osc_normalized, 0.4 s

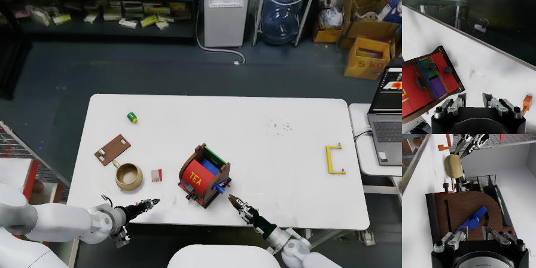R 422 -91 104, 66 75 -1, 8 -6 99, 27. L 407 195 81, 49 -48 -72, -18 75 -63, 31. Camera 48 -13 1338, 46 3 -89, 3 -100 -2

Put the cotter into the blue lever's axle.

[0.000, 0.000, 0.000, 0.000, 0.000, 0.000, 0.39, -0.056, 0.154, -0.068, 0.414, -0.026, 0.160, 0.31]
